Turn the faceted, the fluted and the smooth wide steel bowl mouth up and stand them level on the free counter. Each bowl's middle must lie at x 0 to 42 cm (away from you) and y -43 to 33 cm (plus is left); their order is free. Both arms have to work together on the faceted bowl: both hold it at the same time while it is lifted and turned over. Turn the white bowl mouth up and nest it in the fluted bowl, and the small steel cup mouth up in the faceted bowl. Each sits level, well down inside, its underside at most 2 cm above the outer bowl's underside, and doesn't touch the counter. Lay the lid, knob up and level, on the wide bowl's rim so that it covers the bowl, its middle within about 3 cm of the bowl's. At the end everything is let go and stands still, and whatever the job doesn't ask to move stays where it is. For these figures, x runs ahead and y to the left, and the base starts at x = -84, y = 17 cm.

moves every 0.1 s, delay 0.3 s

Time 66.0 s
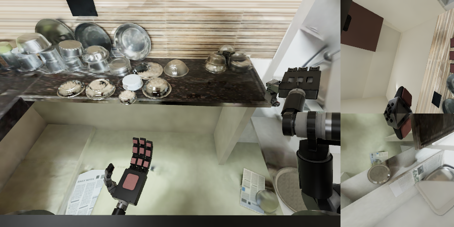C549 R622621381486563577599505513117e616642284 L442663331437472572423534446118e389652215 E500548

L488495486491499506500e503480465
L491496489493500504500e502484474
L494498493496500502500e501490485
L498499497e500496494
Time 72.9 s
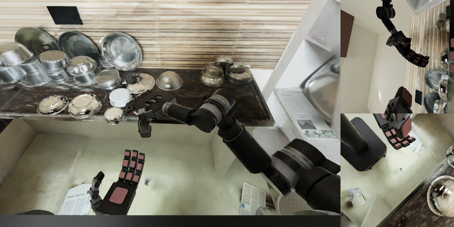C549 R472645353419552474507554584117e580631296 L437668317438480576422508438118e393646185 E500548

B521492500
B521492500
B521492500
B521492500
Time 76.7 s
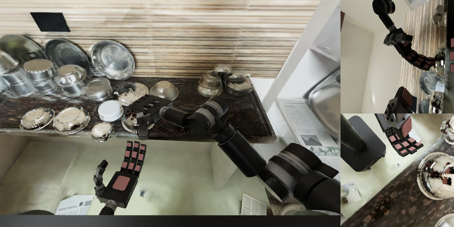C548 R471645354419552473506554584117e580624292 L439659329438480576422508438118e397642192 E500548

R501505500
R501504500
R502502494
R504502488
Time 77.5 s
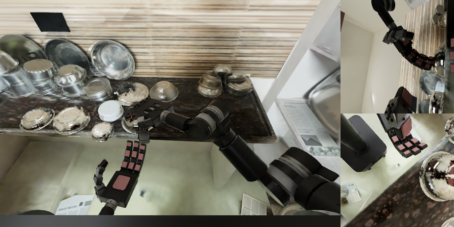C548 R472647351419552473506554584117e581627289 L439659329438480576422508438118e397642193 E500548

R504501489 L500499501
R505501488 L500499502
R504501488
R504501488 L501499502
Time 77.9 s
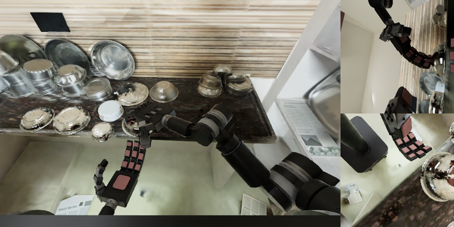C548 R473647346419552473506554584117e582630286 L439659329438480576422508438118e397642193 E500548

R504501487 L501498502
R503500487e505503500 L500498502
R503501487e506502501 L500498502
R504501488 L500498502
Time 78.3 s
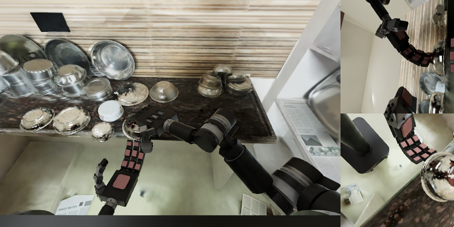C548 R475647341419552473506554584117e583633284 L439658330438480576422508438118e398643193 E500548

R503501488 L500498502
R502501488 L501497503
R502501487 L501495503
R501501488e503502500 L500495503
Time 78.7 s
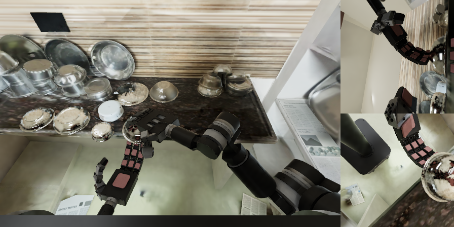C548 R476647335419552473506554584117e585634282 L439658331438480576422508438118e398643193 E500548

R500501491e503500503 L501493502
R501500494 L502490502
R500500494 L502488502
R500501494 L502488502
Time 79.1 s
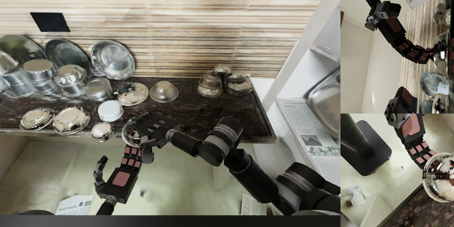C548 R477647330419551473506554584117e586636280 L439655332438480576422508438118e400642193 E500548

R500501492 L502488503
R500501490e501500501 L502487504
R499500493e502498504 L502491503
R500500495 L502493504
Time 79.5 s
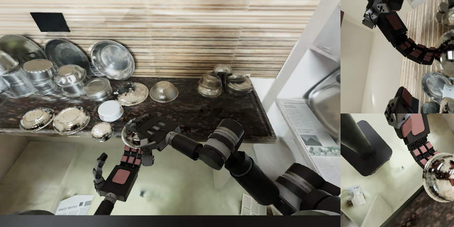C548 R477647327419552473507554584117e586636280 L440650333438480576422508438118e403641192 E500548

R500501494 L503491506
R500501494 L503490507
R500501494 L503490508
R500500496 L502492505
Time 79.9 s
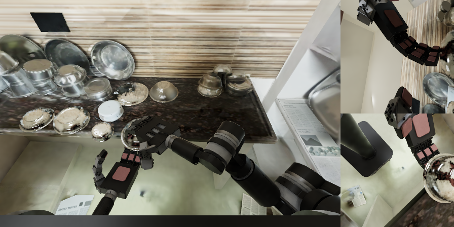C548 R477647324419552473507554584117e587637280 L441646334438480576422508438118e406640192 E500548

R499500498e501497506 L501495503
R499501498e502497507 L500495502
L500494502
L501494501
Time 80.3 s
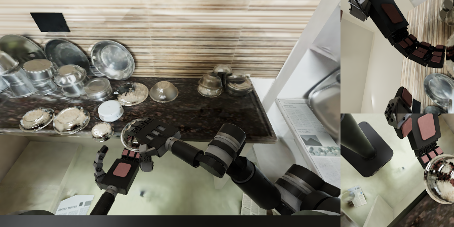C548 R477647323419552473507554584117e587637279 L442643337438481576422508438118e410640193 E500548

R500500499 L501495500
R501499499 L501494500
R501497499 L500494500
R500497499e500495508 L500494500
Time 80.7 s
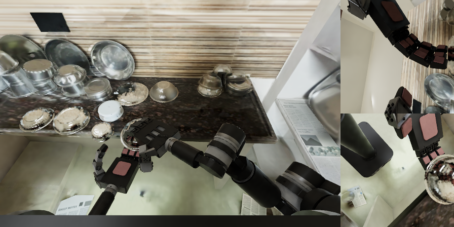C548 R477647322419552473506554584117e587636281 L442641337438481576422508438118e412639192 E500548

R500497499e500495509 L500495500
R500495499 L500493499
R500493498 L500491499
R500492499 L500491499
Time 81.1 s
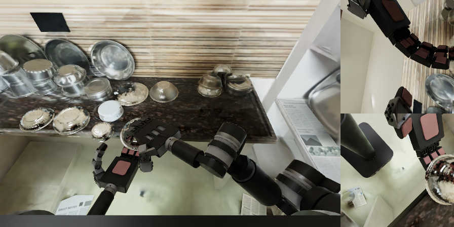C548 R477646322419552473506554584117e587636282 L442639337438481576422508438118e413638192 E500548

R500492499 L500491499
R500490498 L500488498
R500488498 L500486498
R499487498e495491509 L500486498
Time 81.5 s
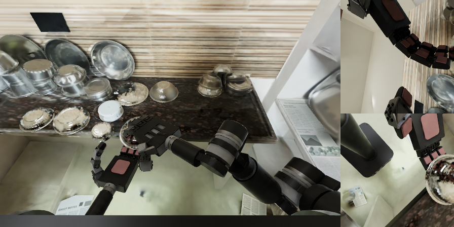C548 R477643321419552473507554584117e586634284 L442636337438481576422508438118e415637191 E500548

R499492499e497493508 L500491499
R500491499 L500491499
R500488498 L500487499
R500486498 L500485498
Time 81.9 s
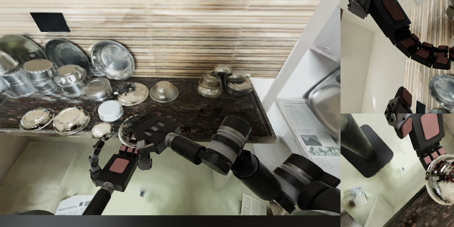C548 R477638321419552473507554584117e585632286 L442631336438481576422508438118e418634189 E500548

R500492498 L500491499e499500499
R500492498 L500492499e498501499
R500489498 L501487498
R499493499 L500492499
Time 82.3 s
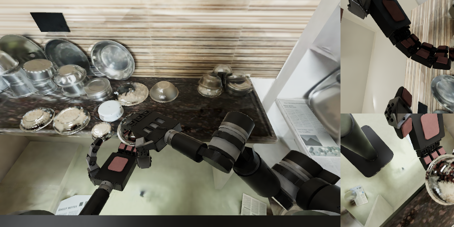C548 R477633320419552473507554584117e583630288 L442626335438481576422508438118e421632188 E500548

L500498500
hold
hold
R500499500498503502500 L503496504502505507500
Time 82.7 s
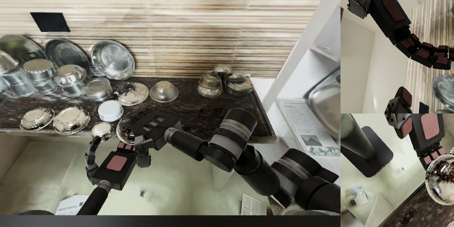C548 R477630319419552473507554584117e582629288 L442623335438481576422508438118e420632187 E500548

R499499501496506505500 L507494507503509514500
R500500501496507506500 L508493508505509516500
R501500501497507507500 L509493508506509515500
R501500500498504504500 L505496505504506508500
R502501501498504503500 L506497504504505508500
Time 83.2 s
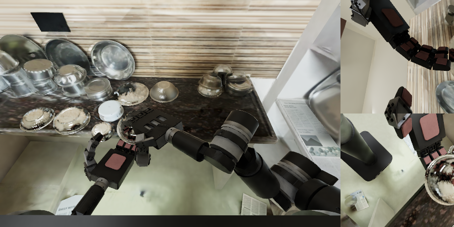C548 R476630320415547476509558581117e581630286 L444621337448470580417499445118e415637191 E500548

R503501502498506506500e508505497 L510496505505507512500
R502502501498504504500e509503501 L507497504504505509500
R504502502499503503500 L507497504505505508500
R504501502499505505500 L511497504506507511500
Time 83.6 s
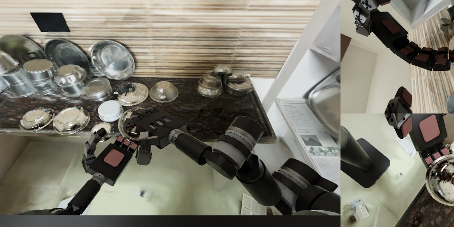C548 R477629320410539482510561578117e582633282 L448620339462457582412488453118e405643197 E500548

R504502501499504504500 L509497504504506508500
R504502501499503504500 L509498503505505508500
R505502502499504506500e510507494 L512498503507507510500
R505502501499504505500e509506496 L510498503505506508500
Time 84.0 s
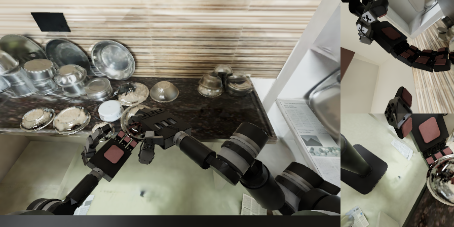C548 R478630321406532487511563577117e585636280 L451619340476447581411478460118e396647205 E500548

R506502501499504504500 L511498503506505508500
R506502502499504505500 L513499502507506510500
R505502502499504505500 L511499502506505509500
R506502501499504505500 L511499502506505508500
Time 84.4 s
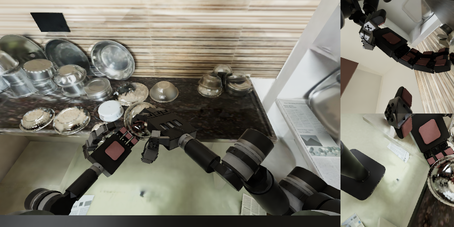C548 R480630322403525492510565575117e588639277 L456618342491438578411470466118e387650213 E500548

R507502501500504506500 L513500501507506508500
R507503502500504505500 L512499501507505508500
R507503501499504505500 L512500501507505508500
R507502501498504507500 L513500501508505508500
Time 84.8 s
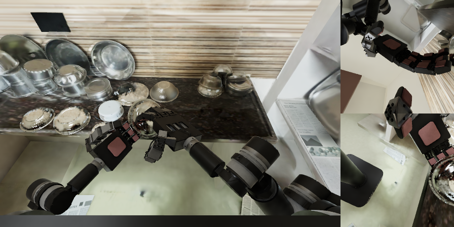C548 R482630323401517498510566574117e591642272 L461618342506431572413461469118e380652222 E500548

R508502502499504507500 L513500501507505507500
R508501502499504507500 L513501501507505507500
R508501501498504508500 L513501500508505508500
R508501501498504508500 L513501500508504508500
